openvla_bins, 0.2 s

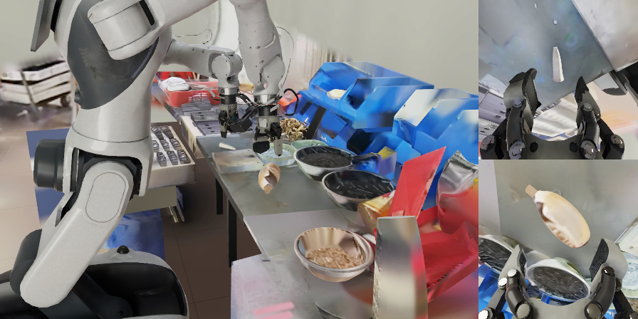R 89 -17 1294, 5 99 11, -49 -8 87, 95. L -40 -98 1602, 0 93 37, -47 33 -82, 50. Camera 566, 0 -93 -37

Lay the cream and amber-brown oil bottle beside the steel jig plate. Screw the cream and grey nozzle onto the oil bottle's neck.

125 132 129 100 48 147 202 128 127 128 129 128 128 107
